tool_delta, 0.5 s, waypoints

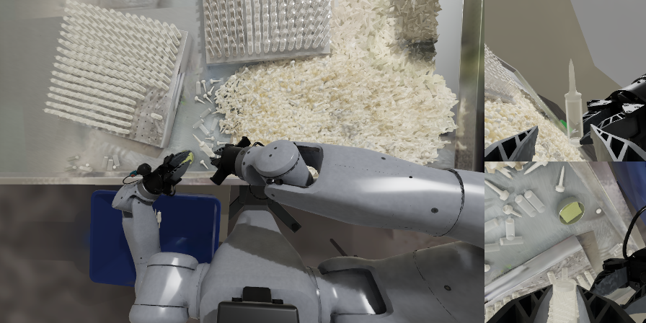R -118 477 -8, -70 71 9, -52 -42 -74, 16. L -191 480 -16, 80 -15 58, 32 -71 -62, 40. Camera 713, -7 100 -5, 100 7 0

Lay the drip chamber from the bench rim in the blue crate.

R500500500500500500484 L493510520490494491499
